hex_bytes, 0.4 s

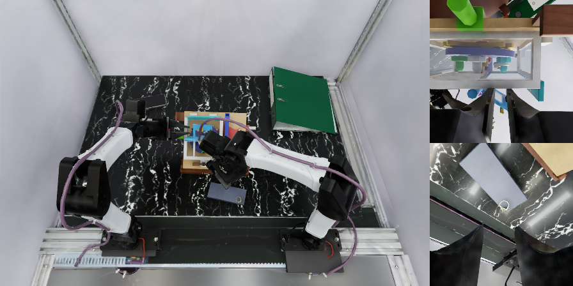R 46 829 344, -12 98 18, 77 -2 64, 40. L -113 787 523, 73 58 37, 3 -57 82, 16. Camera 968, -1 86 51, 100 1 0

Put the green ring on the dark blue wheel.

6DF81D97C8727134EC8A9800800800800800800D0F
